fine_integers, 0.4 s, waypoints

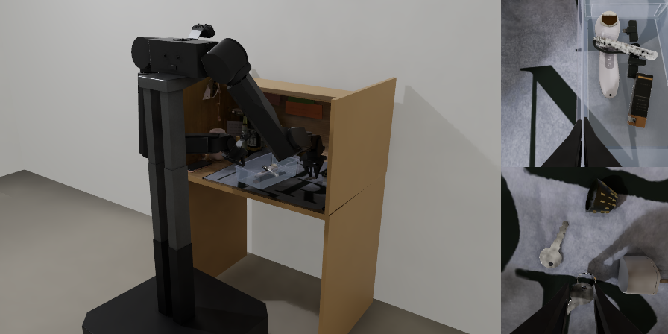R 592 -276 35, 19 1 -98, 15 -99 2, 25. L 418 -8 73, 62 -4 -79, -7 -100 -1, 1. Base. Camera -1096 -1337 795, 72 61 -34, 65 -76 0
59178,-27580,3486,31167,2408,3074,2534,41836,-842,7260,29495,-1079,10218,116,0,0,0

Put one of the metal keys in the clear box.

59540,-24864,11112,30592,390,4639,2071,41838,-854,7266,29495,-1079,10218,17,0,0,1
